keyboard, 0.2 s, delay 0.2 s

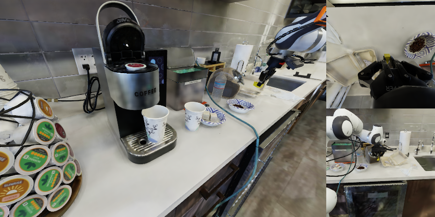R 613 250 774, -11 98 17, -85 0 -53, 22. Camera 379, 2 50 87, 100 -3 0

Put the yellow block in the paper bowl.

> a47 s33 q9 x22
